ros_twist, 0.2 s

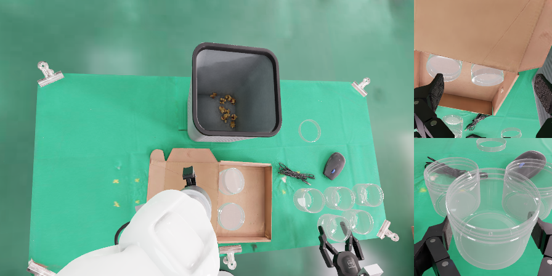R 290 -388 53, 95 7 -32, 7 -100 0, 80. L 422 83 191, 4 -23 -97, 99 17 0, 97. Camera 459 197 850, 16 -22 -96, -6 -98 21

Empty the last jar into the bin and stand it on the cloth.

right_twist: {linear: {x: 0.001, y: 0.002, z: -0.046}, angular: {x: 0.00, y: 0.00, z: 0.00}}
right_gripper: {position: 0.062}
left_twist: {linear: {x: 0.000, y: 0.000, z: 0.000}, angular: {x: 0.00, y: 0.00, z: 0.00}}
left_gripper: {position: 0.097}
